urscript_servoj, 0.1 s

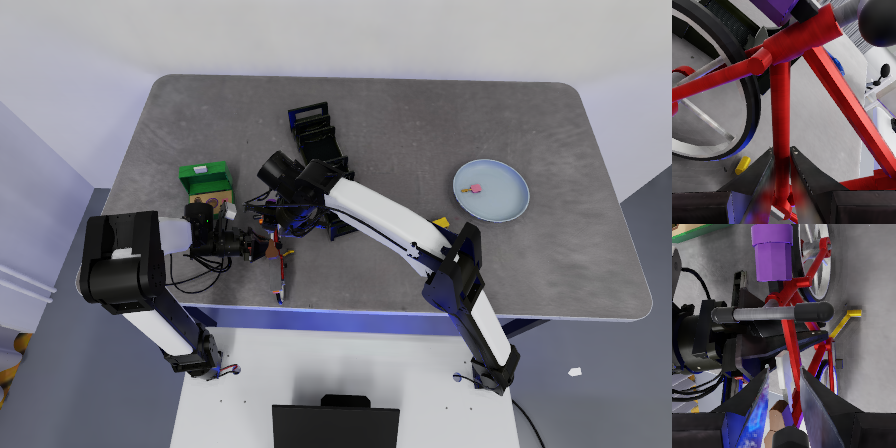R joints 59 127 124 -62 -12 59, 257 162 152, 4 45 -89, 0 -89 -45, 17. L joints 9 99 36 -19 71 39, 264 174 62, 18 -93 -34, -68 -36 64, 9. Camera -87 15 852, 46 2 -89, 3 -100 -1
servoj([1.0213, 2.2197, 2.1681, -1.0843, -0.2096, 1.0323]) # right
rq_move(203) # right
servoj([0.1543, 1.7197, 0.6364, -0.3286, 1.2308, 0.6816]) # left
rq_move(227) # left

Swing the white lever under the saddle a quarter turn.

servoj([1.0279, 2.2428, 2.1396, -1.0267, -0.2037, 1.0514]) # right
rq_move(206) # right
rq_move(255) # left
